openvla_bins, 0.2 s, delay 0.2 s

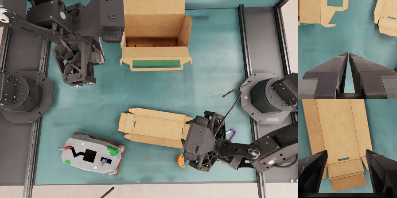R 117 102 525, -48 -8 87, 32 -94 9, 47. L -112 -91 402, 28 15 95, 11 98 -19, 0. Camera 681, 2 -19 -98

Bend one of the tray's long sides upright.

122 140 143 131 126 119 188 128 128 128 128 128 128 0
